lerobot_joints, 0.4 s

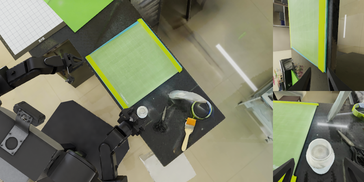R joints 16 32 28 -128 -11 -50 40, 311 -262 70, 85 -15 -50, -19 -98 -2, 83. L joints 4 -30 -23 117 -47 -49 -5, 377 120 42, 65 -52 -55, -54 19 -82, 27. Camera 210 -319 1288, 15 10 -98, 54 -84 0
{"right_j1.pos": 16.0, "right_j2.pos": 31.8, "right_j3.pos": 28.3, "right_j4.pos": -128.2, "right_j5.pos": -10.9, "right_j6.pos": -50.1, "right_j7.pos": 40.1, "right_grip.pos": 83, "left_j1.pos": 4.0, "left_j2.pos": -30.3, "left_j3.pos": -23.2, "left_j4.pos": 116.8, "left_j5.pos": -47.0, "left_j6.pos": -49.1, "left_j7.pos": -5.4, "left_grip.pos": 27}

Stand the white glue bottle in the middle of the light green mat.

{"right_j1.pos": 12.1, "right_j2.pos": 31.3, "right_j3.pos": 27.6, "right_j4.pos": -122.1, "right_j5.pos": -14.8, "right_j6.pos": -47.8, "right_j7.pos": 38.3, "right_grip.pos": 85, "left_j1.pos": 4.0, "left_j2.pos": -30.3, "left_j3.pos": -23.2, "left_j4.pos": 116.8, "left_j5.pos": -47.0, "left_j6.pos": -49.1, "left_j7.pos": -5.4, "left_grip.pos": 28}
